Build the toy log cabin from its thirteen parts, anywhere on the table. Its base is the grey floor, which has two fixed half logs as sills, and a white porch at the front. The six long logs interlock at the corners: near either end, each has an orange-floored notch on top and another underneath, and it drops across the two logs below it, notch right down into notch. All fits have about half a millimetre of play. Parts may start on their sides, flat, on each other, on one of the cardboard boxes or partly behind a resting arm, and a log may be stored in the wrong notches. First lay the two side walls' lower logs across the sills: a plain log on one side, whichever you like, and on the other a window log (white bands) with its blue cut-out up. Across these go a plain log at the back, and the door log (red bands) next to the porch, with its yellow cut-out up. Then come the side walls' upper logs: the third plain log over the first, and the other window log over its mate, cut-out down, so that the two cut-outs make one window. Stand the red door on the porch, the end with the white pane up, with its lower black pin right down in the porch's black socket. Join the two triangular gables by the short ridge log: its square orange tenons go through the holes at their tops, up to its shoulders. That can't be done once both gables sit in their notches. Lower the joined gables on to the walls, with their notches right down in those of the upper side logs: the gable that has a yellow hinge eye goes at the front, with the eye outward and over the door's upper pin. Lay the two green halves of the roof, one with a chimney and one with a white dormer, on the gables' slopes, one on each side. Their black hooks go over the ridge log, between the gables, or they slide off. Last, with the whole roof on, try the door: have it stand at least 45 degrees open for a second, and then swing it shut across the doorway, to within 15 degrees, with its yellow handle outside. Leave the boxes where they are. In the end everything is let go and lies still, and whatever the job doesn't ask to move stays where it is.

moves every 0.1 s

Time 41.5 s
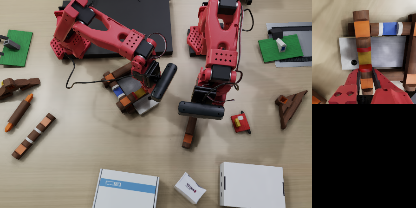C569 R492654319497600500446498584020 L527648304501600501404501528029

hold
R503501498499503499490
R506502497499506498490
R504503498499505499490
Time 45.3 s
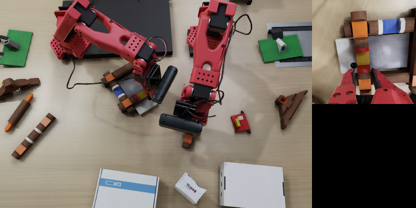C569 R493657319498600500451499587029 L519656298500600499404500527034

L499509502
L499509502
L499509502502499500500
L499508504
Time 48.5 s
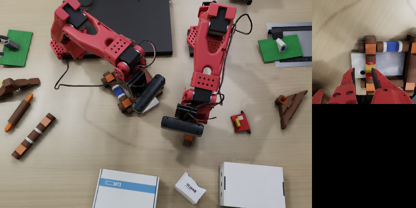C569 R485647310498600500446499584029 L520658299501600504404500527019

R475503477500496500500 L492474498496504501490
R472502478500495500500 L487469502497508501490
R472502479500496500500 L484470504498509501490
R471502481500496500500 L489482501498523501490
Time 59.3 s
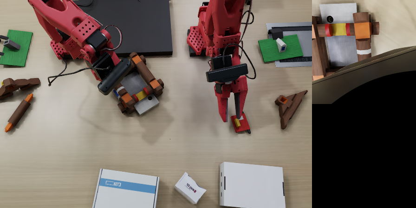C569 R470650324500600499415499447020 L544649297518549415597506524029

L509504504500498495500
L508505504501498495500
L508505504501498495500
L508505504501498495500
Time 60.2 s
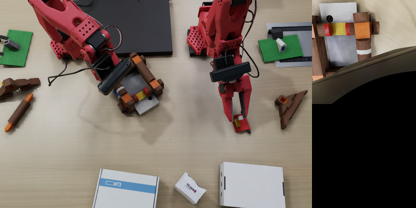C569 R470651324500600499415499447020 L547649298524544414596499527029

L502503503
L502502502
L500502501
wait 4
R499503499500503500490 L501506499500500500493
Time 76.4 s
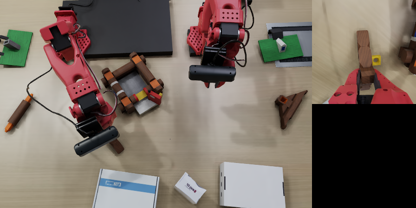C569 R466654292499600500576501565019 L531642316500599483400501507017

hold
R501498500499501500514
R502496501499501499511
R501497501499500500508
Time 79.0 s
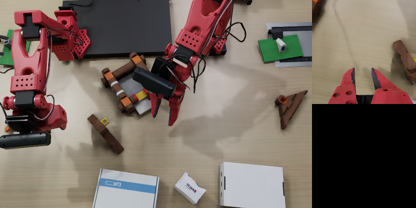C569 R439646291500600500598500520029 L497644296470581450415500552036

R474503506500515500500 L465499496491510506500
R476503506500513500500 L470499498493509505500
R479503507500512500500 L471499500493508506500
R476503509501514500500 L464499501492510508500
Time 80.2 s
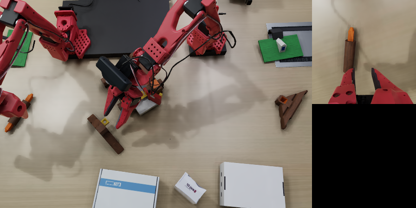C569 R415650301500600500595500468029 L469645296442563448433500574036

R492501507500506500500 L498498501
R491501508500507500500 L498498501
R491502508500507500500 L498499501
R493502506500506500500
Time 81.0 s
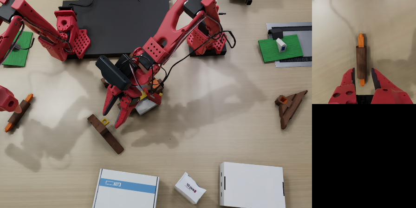C569 R410650305501600500589500455029 L469645297441562448433500574036

R496501503
R498500502
R498500502
R498500501
R498501502
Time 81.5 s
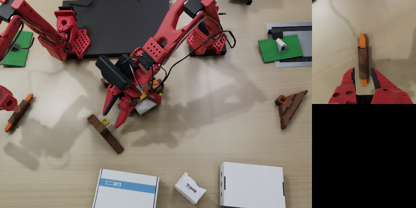C569 R410650306501600500588500453029 L469645297441562448433500574036

hold
hold
hold
hold
R500508501501500500505 L496504496
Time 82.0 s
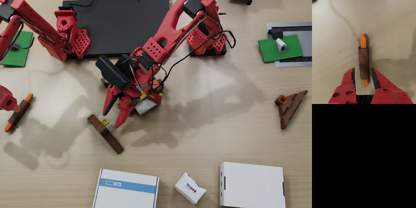C569 R409651306500600500588500453030 L468645296441562448433500574036

R501514501501500499505 L493507494
R501514502 L494508494
R501513502 L495505495
R501511502 L495505496
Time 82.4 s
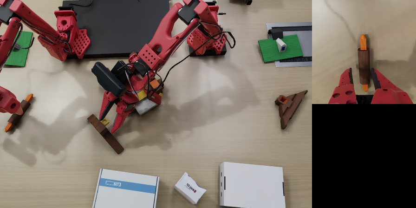C569 R409655305500600499588500453034 L466647294441562448433499574036

R501509502 L496505496501500500500
R501509501 L497506496
R501509501 L497506497501500499500
R501508502 L497507497
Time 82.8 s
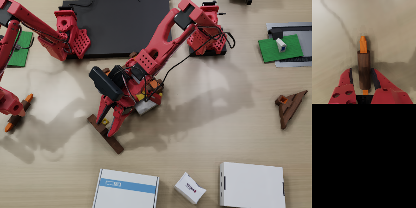C569 R409658306500600499588500453034 L464649293441561447433499574036

R501507501 L498504497
R501504501 L499503499
R501502501 L501502500
L501503501
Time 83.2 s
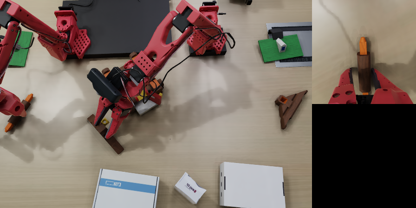C569 R409659306500600499588500453034 L463649292440560447433499574036

L501503501
L502503501
L501502500
L501502501
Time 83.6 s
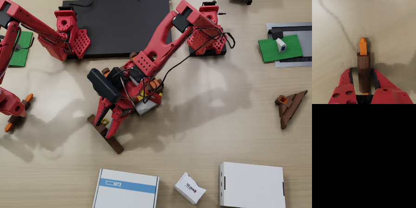C569 R410659306500600500588500453034 L463650292441561447433499574036

hold
hold
hold
R499499500501500500476 L503500498500500499475
R497498500500499500476 L505500496500499498475
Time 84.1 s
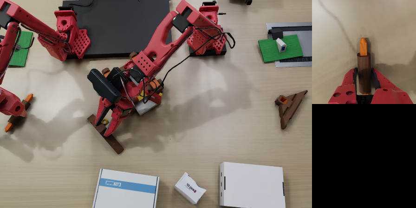C569 R409660306501600500588500453023 L464650292441562448433499574025

R496499501500499500484 L506499495500499499483
R498499500500499500492 L504500497499499499491
R499499500500499500492 L503500498499500499491
R500499500500499500492 L503499497499499499491
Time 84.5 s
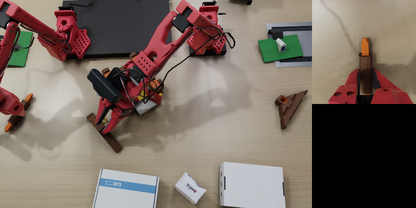C569 R409660306501600500588500453019 L464650292441562448433500574021

L503498496
L503499497
L503499497
L501499498
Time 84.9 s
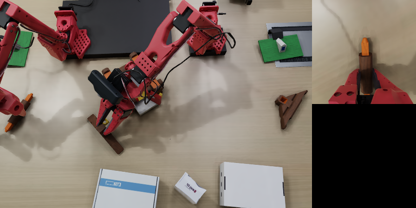C569 R409660306501600500588499453019 L464650291442562447433500574021

hold
hold
R501489498 L500489499499500501490
R502478496498500501490 L498478498
R510476490497505502490 L493477510499504501490
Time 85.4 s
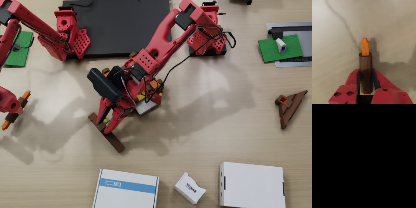C569 R409655306501600501587500452019 L465646292443563448433501574021

R518479488499511501490 L489484523499508500490
R524485487499513500490 L487490532499511501490
R525489487498514501490 L487499538500512500490
R518495492499509500490 L491499526499509501490
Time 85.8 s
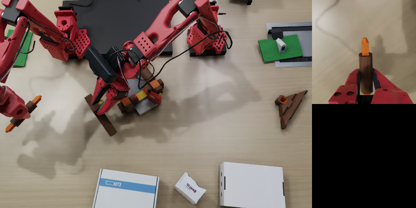C569 R418650302500600501577500436019 L461643303437563455443501582021

R520494493499510500490 L486497515498507502490
R528492491499515500490 L482499511500506501490
R530492492498514500490 L487501509500504500490
R524493495498512500490 L494497503
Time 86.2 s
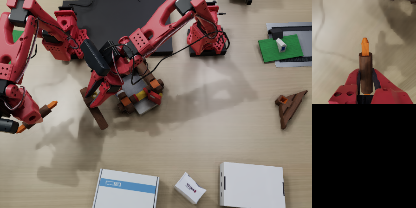C569 R428647299500600500563500422019 L457643306434563459448501585021

R520494497499509500490 L497498501
R512496498499505500490 L496498501
R510497498499504500490 L497498501
R511497498499506500490 L497498501
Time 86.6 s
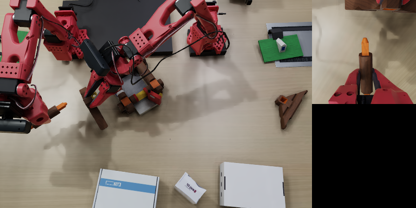C569 R433646299500600500556500417019 L457643306434562459448501585021

R511496499499505500490 L497499502
R509497500499504500490 L498499501
R509497499499503500490
R509497499499503500490
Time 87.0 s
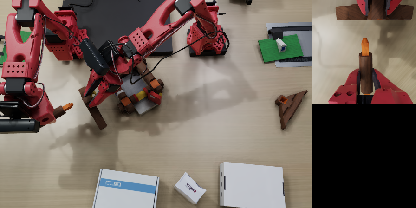C569 R437645299500600500551500414019 L456643307433562459448501586021

R509497499499504500490
R507498499499504500490
R504498499
R503499500
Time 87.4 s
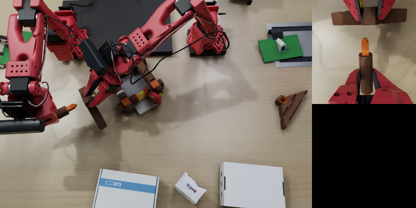C569 R438645298500600500547500412019 L456643307433562459448501586021

R502499499
R502499499
R502499499
hold
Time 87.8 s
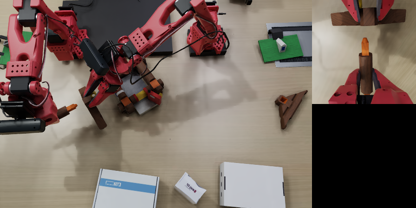C569 R439645298500600500547500412019 L456643307433562459448501586021

hold
hold
hold
L497500501501499501490
R500499500 L494500502503499503490
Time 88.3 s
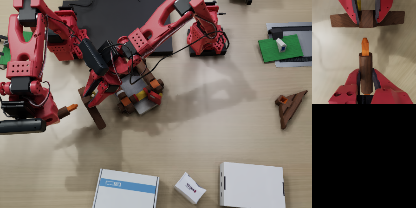C569 R439645298500600499547500412019 L456643307433562459448501586021

L494500501502499503490
L497499500
hold
hold
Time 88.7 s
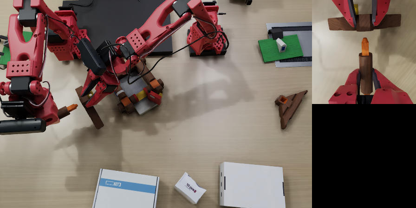C569 R439645298500600499547500412019 L455643307432561459448499585021

hold
hold
L496499499500501499490
L492499497499502499490
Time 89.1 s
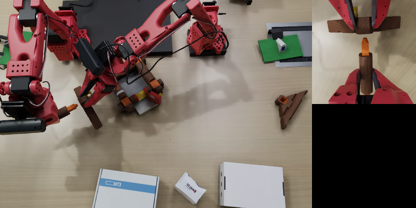C569 R439645298500600499547500412019 L453643306432561459448499585021

L491499496
L492500496
L492500496
L492499495
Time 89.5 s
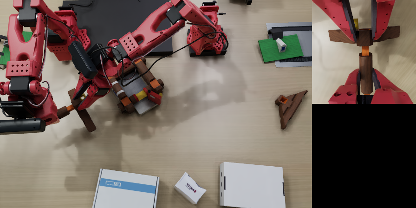C569 R438645298500600499546500411019 L450642304432561460448499585021

L495500497
R502500500 L495500497
R503500501 L494502497
R503500501 L494502497
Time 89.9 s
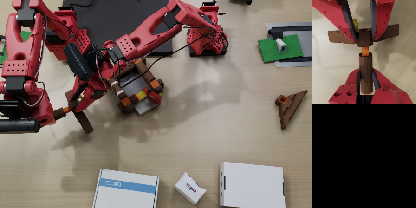C569 R437644297500600497544498410019 L449642303433562460448499585021

R504500501 L494502497
R504500501 L493501497
R504500501 L492502498
R506501502501496500490 L495501499
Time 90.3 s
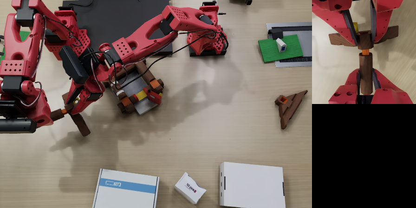C569 R436644297500600496542497409019 L447642302433563460448499585021

R507501502502495500490 L497501500
R508501502502495500490 L498501500
R508501502502496500490 L498501500
R508501503502496500490 L498501501
R508501503502495500490 L498501501
R508501503502495500490 L498501501
R507501502501496500490 L498501501
R507501502501496500490 L498501501
R507501502502496500490 L498501501
R507501502502496500490 L498501501
R507501503502496500490 L498501501
R507501503502496500490 L498501501
R507501502501496500490 L498501501
R507501502501496500490 L498500501
R507501502502496500490 L498500501
R507501503502496500490 L497499502500501501514
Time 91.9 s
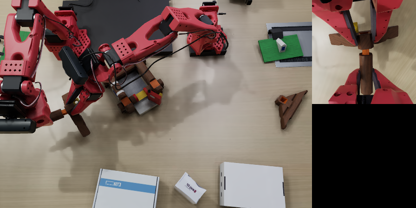C569 R437644297500600497544498410019 L446643302433563460448499585022

R507501502501496500490 L496498503500501502511
R502501501 L497498503500501502508
R490500499499505500490
R495500499 L502501500
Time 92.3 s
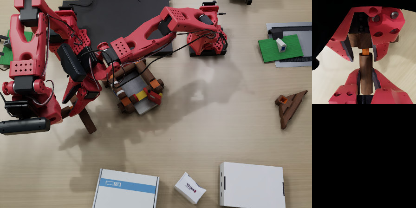C569 R440644298500600499550500413019 L445641303431560460449499586031

R497500499 L502501500
hold
hold
hold
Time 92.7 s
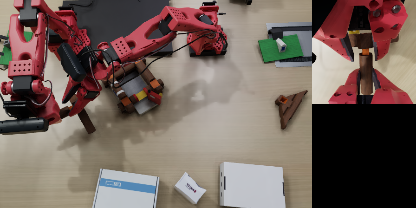C569 R440644298500600499549500413019 L445641303431560460449499586031

hold
hold
hold
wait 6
L505500500500500499500
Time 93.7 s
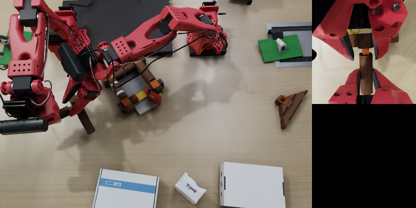C569 R440644298500600499549500413019 L445641303431560460449499586031

L509500500499500499500
L510501500
L506502500
L505500500
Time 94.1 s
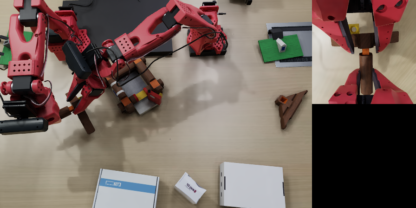C569 R440644298500600499549500413019 L447641304431560460449499586031

L506500501499500499500
L508500501
L506501500
L502502498
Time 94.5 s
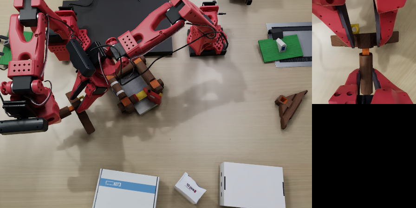C569 R440644298500600499549500413019 L449641305431560460449499586031

L499504497
L499503497
L500503498
L500500498
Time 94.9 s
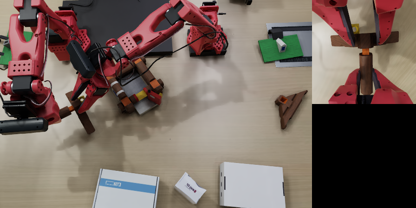C569 R440644298500600499549500413019 L450642305432561460449499586031

hold
L501500498
L500501498
L500501498
hold
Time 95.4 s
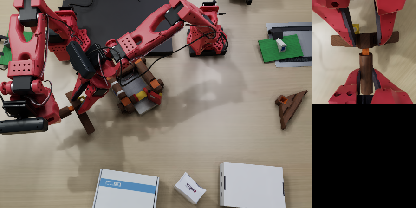C569 R440644298500600499549500413019 L449642304432561460449500586031

hold
hold
L502503500500500499480
L503505500501500498480
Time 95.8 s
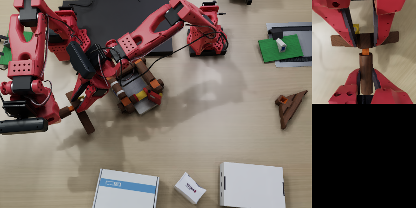C569 R440644298500600500549500413019 L450642304432561459449500586023

L504507500501500498486
L502505501501500499491
L501503501501500499491
L501503501501500499491
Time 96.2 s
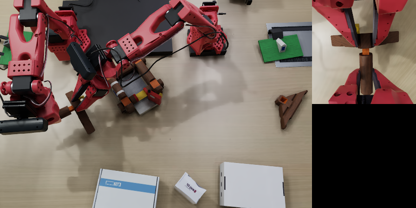C569 R440644298500600500548500412019 L450642304432561459449500586021

L501503501
L501503501
L501502501
L501502501
L501502501
L501502501
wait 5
R501501501 L498499502501501497490
R502501501 L496496504502503495490
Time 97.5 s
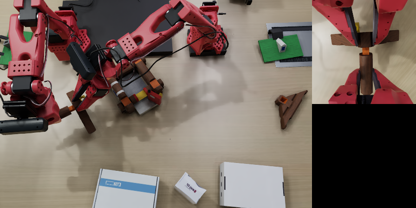C569 R440645299500600500548500413019 L450642304434564460449500586021

R501501501 L495496503501503496490
R502501502 L495496501501502497490
R503500502 L495496500501501498490
R504500503 L496496500
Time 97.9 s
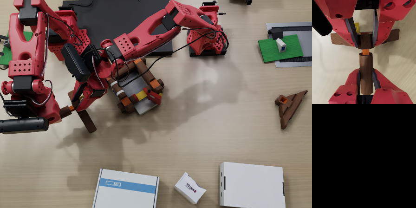C569 R440645299500600499547500412019 L450643304438569463450501586021

R505499503 L497495500
R506500504 L497496500
R506500503 L497497501
R505500503 L497497500
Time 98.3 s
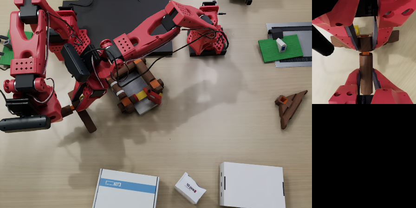C569 R440645300500600499546499411019 L450643304438569463450501586021

R504499501 L497496500
R504499501 L498497500
R505499500 L498498500
R504499500 L498498500
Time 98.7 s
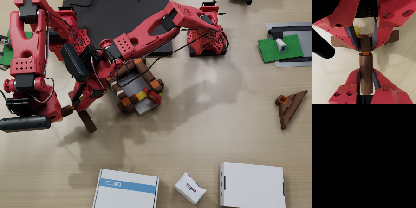C569 R440645300500600499545499411019 L450643304438570463450501587021

R504499501 L499498501
R503499500 L499498501
R503499500
R503500501
R502500501
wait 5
L500499500499500502490
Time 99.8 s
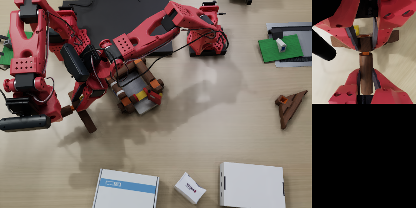C569 R441645300500600498545498411019 L450643304438570463450501587021

L500498501497500505490
L500499500496500507490
L500500501496500507490
L499500501498500504490
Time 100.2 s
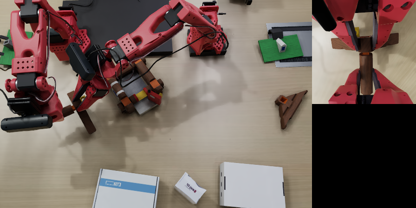C569 R441645300500600498546498411019 L450643304434563460450501586021

L498501500500500500490
hold
hold
hold
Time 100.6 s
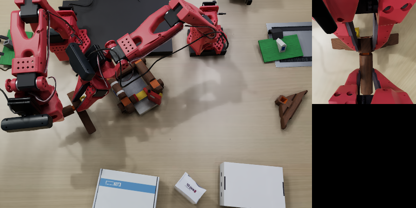C569 R441645300500600498546498411019 L450643304434564460450501586021

hold
R501500501 L498499500
R503500501 L498499499
R504501502 L497498499
R504501503 L497498499
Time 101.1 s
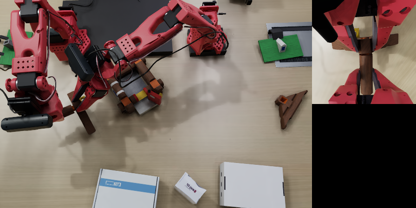C569 R441645300500600498545498411019 L450643304434564461450501586021

R504500502 L497498499
R504500502 L498498499
R504501502 L499498500
R504501502 L499498500
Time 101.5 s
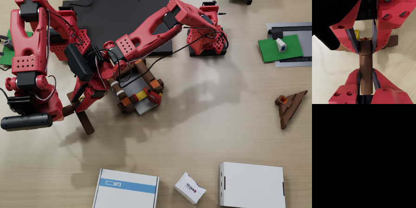C569 R441645300500600497545498411019 L449643304434564461450501586021

R503501501 L499498500
R503501501
R503501502
R503501502
R503501501
R503501501
R503501501
R502500501
R502501501
R503501501
R503501501
R502501501
R502501501
R502503502502499500490
R502506502503499500490 L500498500500500499490
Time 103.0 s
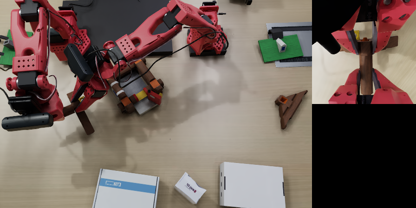C569 R441645300500600497545498411019 L449643304434564461450501586021

R502506502
R502507502 L500498500502500497490
R502507502 L500498501504499495490
R502506501 L499496500503499498490
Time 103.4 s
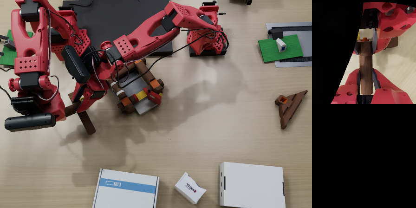C569 R442646300500600497545498411019 L450644304439570463450501586021

R501504501 L499495499
R501503501 L499495500
R501503501 L499495500
R501503501 L499495500
